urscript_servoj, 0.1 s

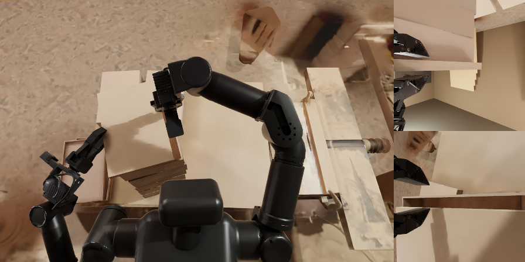R joints 57 -170 -87 -78 -7 -38 84, 446 90 555, 33 10 -94, -28 96 1, 46. L joints 34 24 54 -129 161 46 30, 357 332 502, 86 -51 1, 0 1 100, 36. Camera 1 -33 1341, 40 2 -91, 2 -100 -1
servoj([0.9910, -2.9637, -1.5136, -1.3639, -0.1156, -0.6550, 1.4659]) # right
rq_move(142) # right
servoj([0.5952, 0.4248, 0.9413, -2.2456, 2.8130, 0.7975, 0.5230]) # left
rq_move(166) # left

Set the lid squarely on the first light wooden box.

rq_move(140) # right
servoj([0.5972, 0.4304, 0.9514, -2.2321, 2.8194, 0.8089, 0.5250]) # left
rq_move(163) # left
